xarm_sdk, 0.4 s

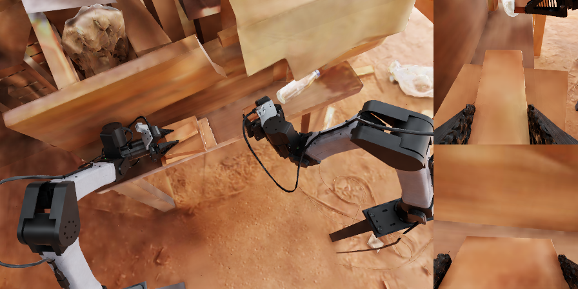R 427 -146 64, 94 15 -30, 18 -98 6, 82. L 432 142 65, 17 -94 -30, -98 -16 -6, 41. Camera -11 10 839, 43 0 -90, -28 -95 -13
right.set_servo_cartesian([426.8, -146.1, 64.5, 168.9, -72.0, 20.9])
right.set_gripper_position(745)
left.set_servo_cartesian([432.4, 142.1, 64.9, -167.9, -72.2, -92.2])
left.set_gripper_position(372)

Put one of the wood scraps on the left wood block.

right.set_servo_cartesian([426.7, -146.3, 64.5, 168.8, -72.0, 20.9])
right.set_gripper_position(379)
left.set_servo_cartesian([433.8, 143.4, 48.4, -165.7, -69.5, -93.7])
left.set_gripper_position(144)
